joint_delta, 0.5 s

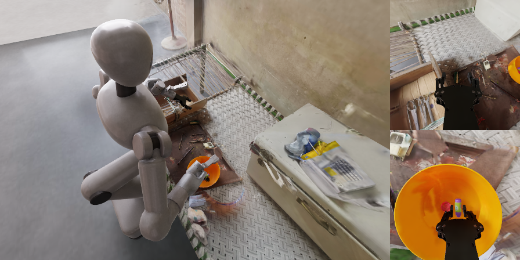R joints -26 43 -22 -111 53 43 -28, 254 -253 32, 37 6 -93, 15 -99 -1, 29. L joints 18 44 7 -121 -36 40 -4, 410 201 220, 69 -37 -62, -47 -88 0, 68. Camera -70 -630 1181, 32 51 -80, 85 -53 1

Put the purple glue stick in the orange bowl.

R464520559411554555454512 L500500500500500500500501
